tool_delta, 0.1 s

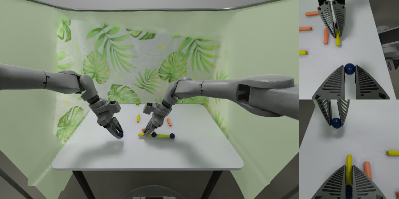R -25 557 543, -47 88 0, -1 -1 100, 17. L -171 521 501, 40 92 -2, -7 1 -100, 31. Base. Camera 596, 0 50 87, 100 0 0

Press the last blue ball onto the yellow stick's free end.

R501499500501502501483 L509487507499499502469 B500500500
